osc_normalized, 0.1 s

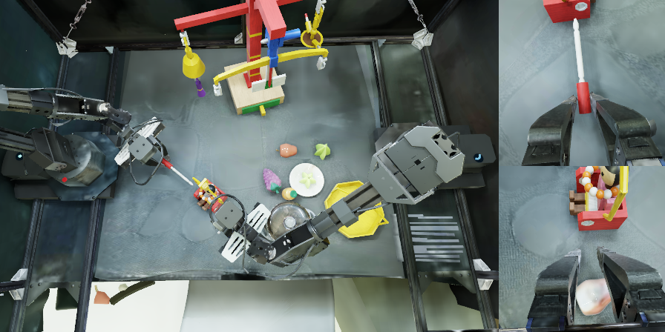R -162 57 43, 45 54 -71, 76 -65 -1, 17. L 3 235 44, -33 -48 -81, -73 67 -10, 13. Camera -257 -3 828, 29 0 -96, -2 -100 0

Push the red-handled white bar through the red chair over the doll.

[0.000, 0.000, 0.000, 0.000, 0.000, 0.000, 0.47, -0.007, 0.011, -0.010, 0.010, 0.008, -0.014, 1.00]
